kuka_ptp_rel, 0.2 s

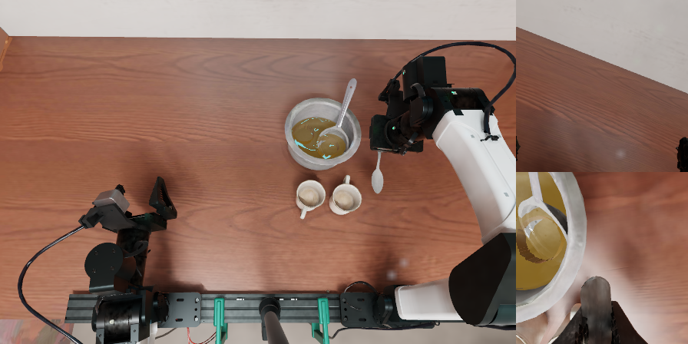R joints 1 96 77 -59 -5 6, 352 -238 151, 21 7 -97, -8 -99 -9, 12. L joints 6 1 1 -8 5 -20, 242 270 171, 99 3 -15, 9 -94 34, 95. Camera 65 35 785, 32 -1 -95, 0 -100 1

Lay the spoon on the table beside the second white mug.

R: PTP_REL {A1 -2.35, A2 -0.02, A3 -2.21, A4 -0.41, A5 0.19, A6 -0.73}
R: GRIP(0.0)
